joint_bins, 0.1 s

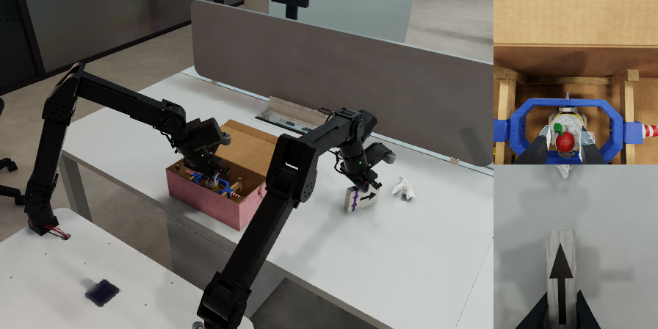R joints -2 143 136 -62 11 27, 563 -353 75, 33 -20 -92, -51 -86 0, 20. L joints -48 114 86 -40 -22 -42, 355 10 90, 51 -1 -86, -2 -100 0, 25. Camera -411 -663 833, 67 48 -57, 58 -81 0

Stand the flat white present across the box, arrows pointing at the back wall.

128 126 127 128 128 128 28 128 126 129 126 128 128 70
